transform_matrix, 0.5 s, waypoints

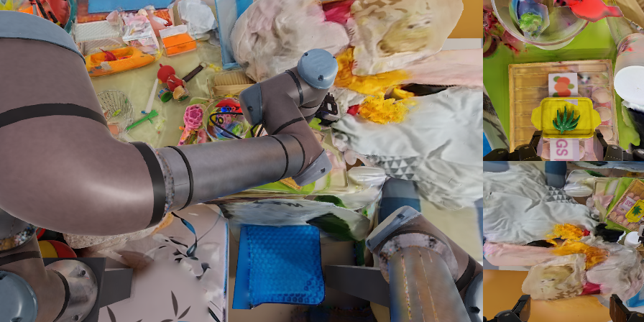R 376 -478 634, 49 -2 -87, -1 100 -2, 87. L 422 -138 175, 0 1 -100, 88 -48 -1, 59. Camera 80 4 958, 31 0 -95, 0 -100 0
right matrix: -0.869 -0.012 0.494 0.376 -0.022 1.000 -0.015 -0.478 -0.494 -0.024 -0.869 0.634; gripper: 0.087
left matrix: 0.481 0.876 -0.003 0.422 0.876 -0.481 0.007 -0.138 0.004 -0.006 -1.000 0.175; gripper: 0.059

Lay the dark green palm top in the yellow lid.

done
